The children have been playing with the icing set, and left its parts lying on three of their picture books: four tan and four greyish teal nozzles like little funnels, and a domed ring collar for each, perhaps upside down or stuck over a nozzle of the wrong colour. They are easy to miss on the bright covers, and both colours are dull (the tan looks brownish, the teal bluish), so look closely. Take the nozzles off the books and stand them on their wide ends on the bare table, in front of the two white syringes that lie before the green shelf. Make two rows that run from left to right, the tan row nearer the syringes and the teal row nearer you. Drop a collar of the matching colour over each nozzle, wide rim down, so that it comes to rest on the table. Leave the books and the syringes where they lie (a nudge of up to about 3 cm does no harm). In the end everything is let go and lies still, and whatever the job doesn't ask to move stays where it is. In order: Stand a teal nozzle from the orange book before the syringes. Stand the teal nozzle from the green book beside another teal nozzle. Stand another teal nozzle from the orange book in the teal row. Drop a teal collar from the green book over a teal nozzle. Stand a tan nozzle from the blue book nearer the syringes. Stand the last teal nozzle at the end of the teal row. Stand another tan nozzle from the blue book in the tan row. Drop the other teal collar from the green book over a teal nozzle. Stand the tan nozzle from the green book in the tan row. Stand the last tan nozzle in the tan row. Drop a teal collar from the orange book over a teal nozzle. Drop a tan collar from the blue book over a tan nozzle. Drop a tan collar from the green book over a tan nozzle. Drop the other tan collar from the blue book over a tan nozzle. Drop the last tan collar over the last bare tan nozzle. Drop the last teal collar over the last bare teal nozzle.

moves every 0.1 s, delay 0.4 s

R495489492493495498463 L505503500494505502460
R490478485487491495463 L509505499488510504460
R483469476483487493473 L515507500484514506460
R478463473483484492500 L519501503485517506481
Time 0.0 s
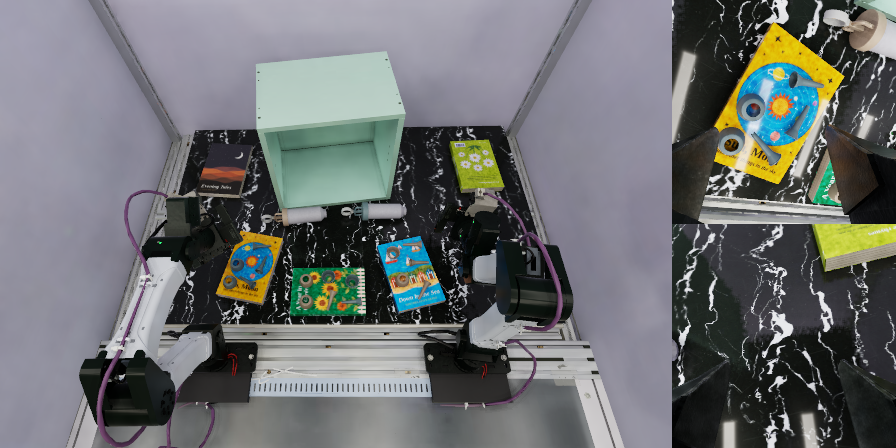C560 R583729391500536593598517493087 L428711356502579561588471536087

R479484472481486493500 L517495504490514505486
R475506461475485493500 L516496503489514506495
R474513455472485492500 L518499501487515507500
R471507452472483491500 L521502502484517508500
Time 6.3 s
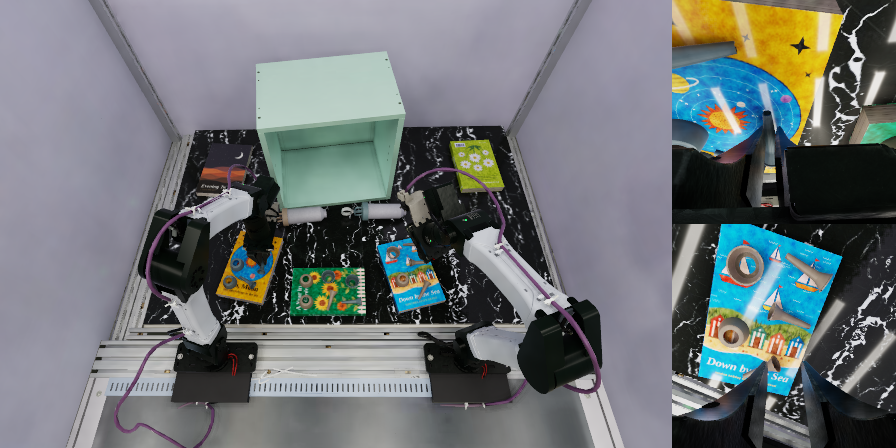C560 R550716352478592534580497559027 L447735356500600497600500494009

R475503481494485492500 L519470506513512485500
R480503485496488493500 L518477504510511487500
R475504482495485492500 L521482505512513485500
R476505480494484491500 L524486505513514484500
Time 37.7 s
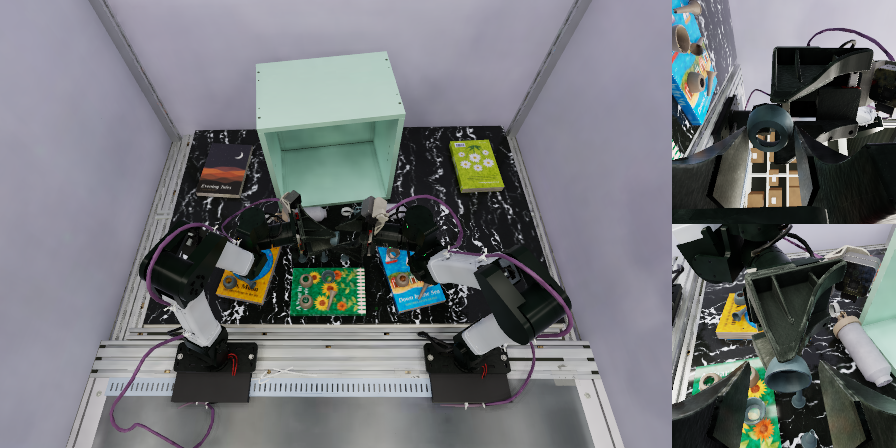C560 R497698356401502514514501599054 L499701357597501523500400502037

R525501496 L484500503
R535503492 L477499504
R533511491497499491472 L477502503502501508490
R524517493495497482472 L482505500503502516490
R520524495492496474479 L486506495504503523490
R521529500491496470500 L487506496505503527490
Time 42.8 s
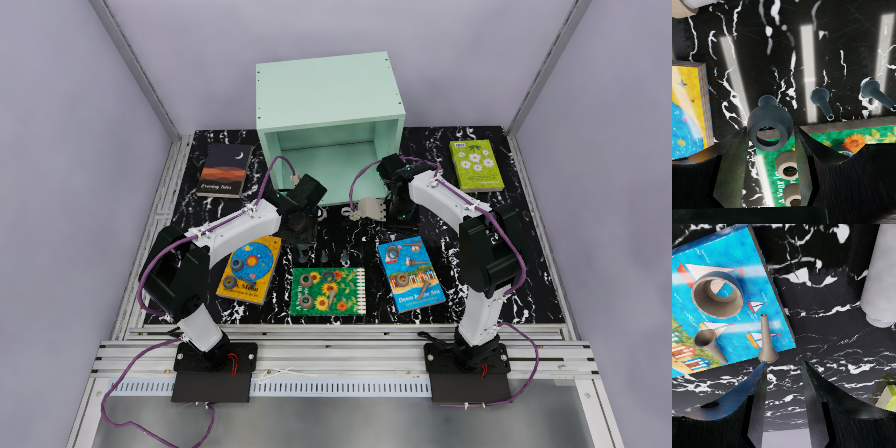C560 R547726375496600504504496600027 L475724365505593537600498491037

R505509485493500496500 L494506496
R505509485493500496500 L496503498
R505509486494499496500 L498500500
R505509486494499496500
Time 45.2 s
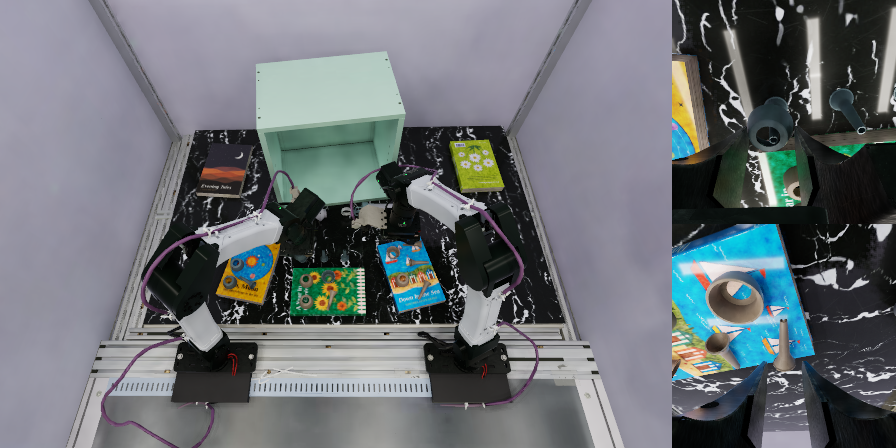C560 R548730371499600499503501600027 L472736362502594535600501491037

R502503495 L503511501
R502503495 L502511500
R502502496 L502508501
R502502496 L503504501
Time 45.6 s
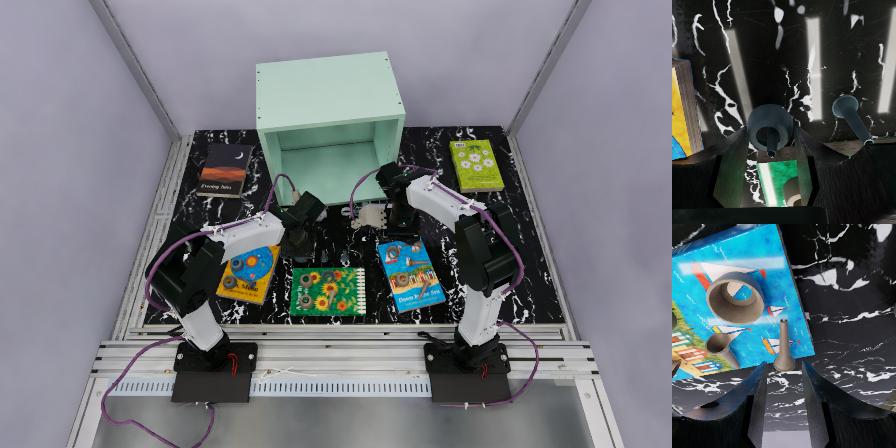C560 R548730371499600499503501600027 L472738362503594535600500491037

R502502496 L503502502
R502503496 L502502501
R502503496 L502502501
R502502497 L502502500
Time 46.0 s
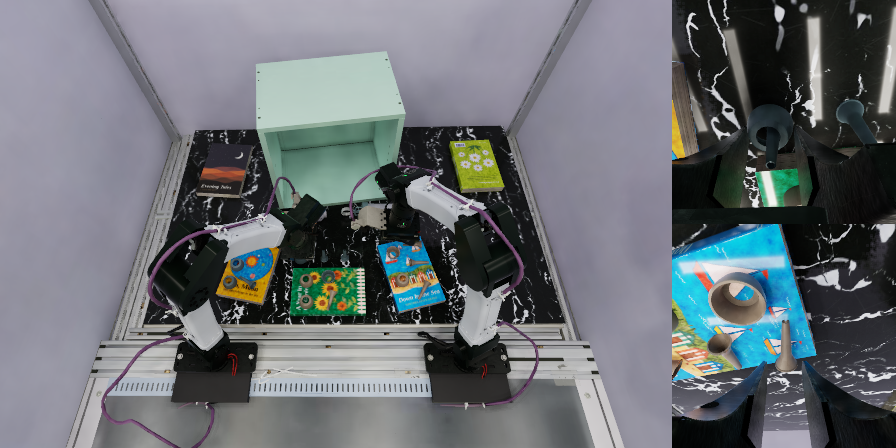C560 R548730370499600499503501600027 L472741362502594535600501491037

R501502498 L502502500
R501502498 L502502500
R501501498 L502502500
R501501498 L502502500
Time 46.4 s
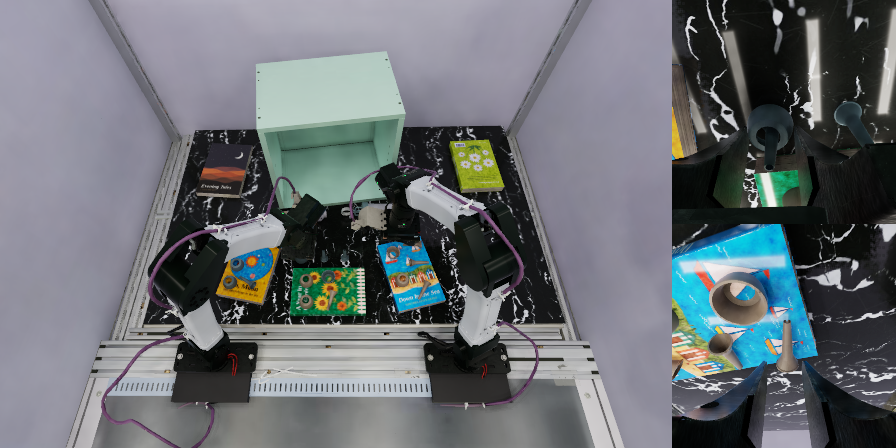C560 R548730370500600499503501600027 L472741362503593535600500491037

R501502498 L501502500
R501501499 L501502500
R501501499
R501501498
R500502499
R500502499
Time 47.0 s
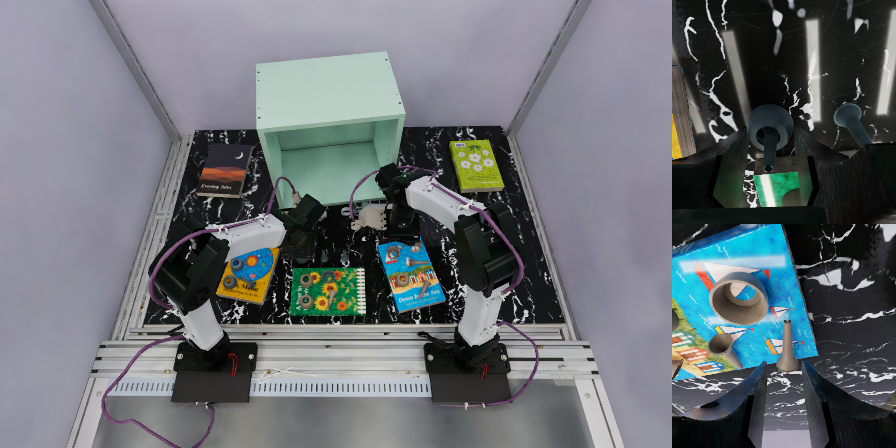C560 R548730370500600499503501600027 L473741363503593536600500492037

R501501499
R501501499
R501501498
R501501499
hold
R500501499
R500501499
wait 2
R500504501
R500507503
R500511503
R500512503
R500511502
R500511501
R500511501
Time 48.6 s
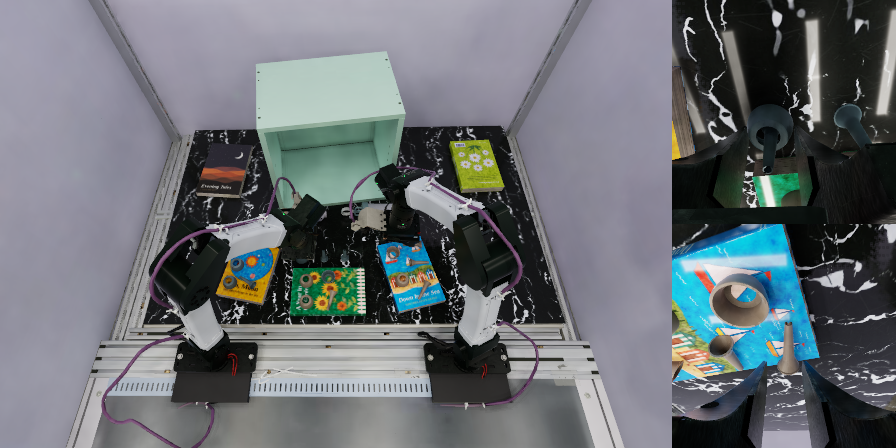C560 R548732370501600497503503600027 L473741363503593535600500492037

R500511501
R500510502
R500508501
R500505501
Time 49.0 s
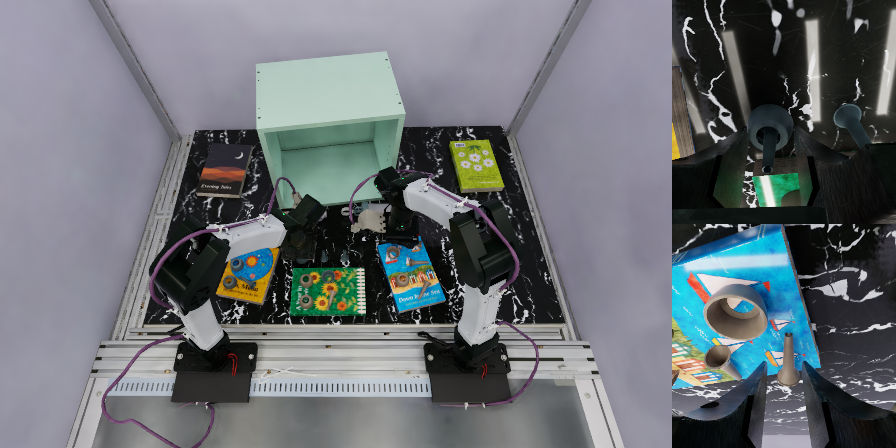C560 R548735370501600497503503600027 L473741363503593535600500492037

R500503501
R501502501
hold
hold
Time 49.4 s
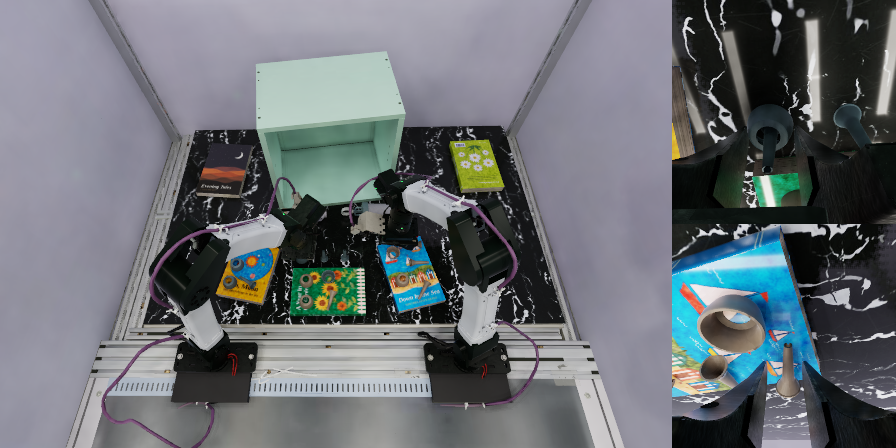C560 R548737370501600497503503600027 L473741363503593535600500492037

R501502500
R501502500
hold
hold
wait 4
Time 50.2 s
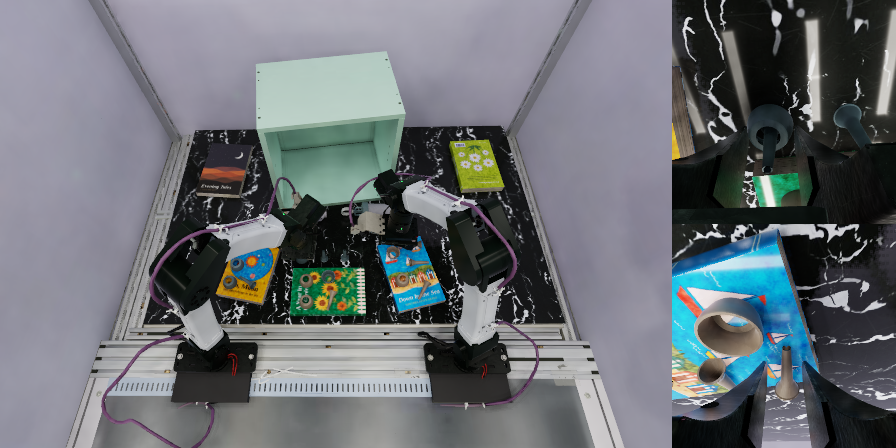C560 R548737370500600497503503600027 L473741363503593535600500492037

R501500500500500500478 L500500500500500500514
R500500500500500500478 L500500500500500500512
R500500500500500500486 L500500500500500500510
hold
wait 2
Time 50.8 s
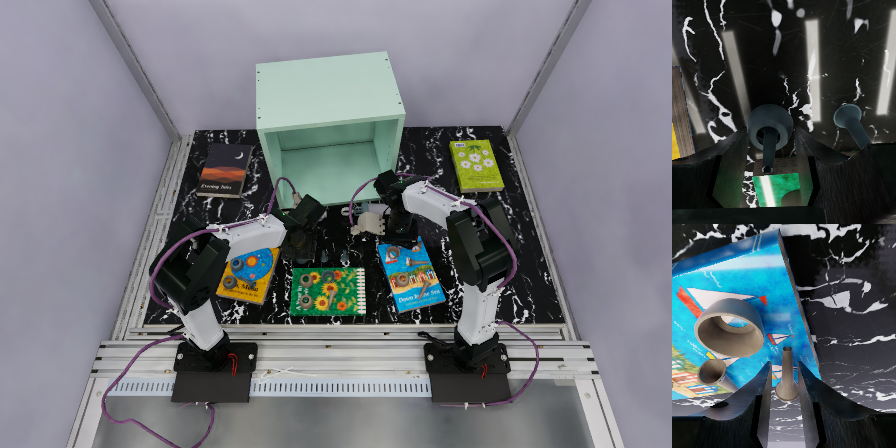C560 R548737370501600497503503600009 L473741363503593535600500492048

R500494500 L500488500
R500488500 L500476500
R500474500 L500454500
R499460502 L502432502
R492450504502500509491 L498428502500492497483
R485446505504501517491 L490436495498484496483
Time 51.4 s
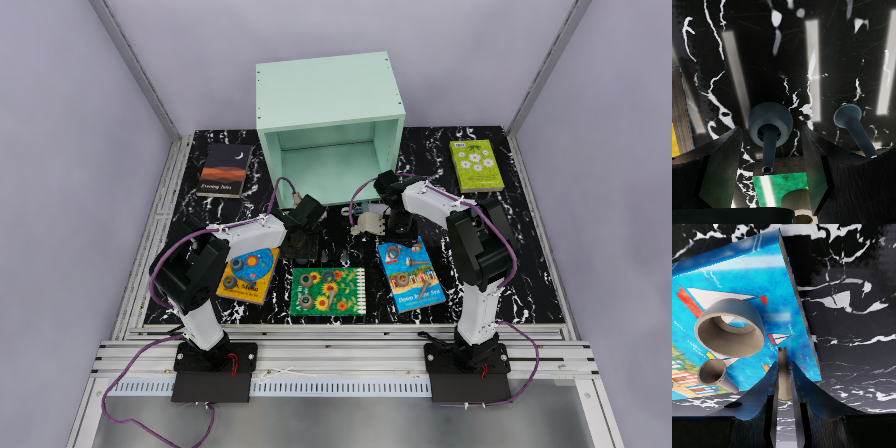C560 R548737370501600497503503600009 L472741362502594535600501492048

R476451503505501525491 L474460484493477496487
R468456503505501529491 L464477477490473497500
R461466506505501531491 L460484478490471496500
R456473508505500533491 L461487476491470495500
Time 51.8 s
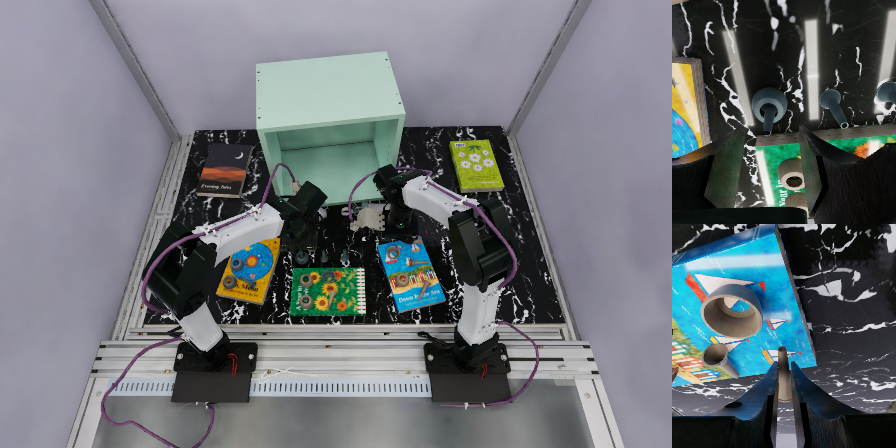C560 R546729371495600498504503600009 L474724363503594535600498498032

R454478510506501534491 L463491473490471494500
R453480511507502535491 L464493472490471494500
R453481509507502535491 L465493473490471493500
R452479511507502535491 L466493474491471493500
